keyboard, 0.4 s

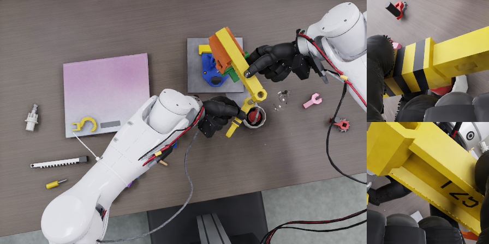R 148 901 178, -96 -2 -28, 2 -100 0, 33, tips 7 -120 197, 11 -167 193, -3 -123 118, 10 -123 107, 23 -120 99. L 156 1027 99, 100 -1 -5, 1 100 -1, 23, tips -20 124 196, -20 156 194, -27 122 116, -12 121 111, 6 120 104. Camera 1167, 0 100 8, 100 0 0

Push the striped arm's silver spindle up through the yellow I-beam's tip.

R> x33 L> r14 x23
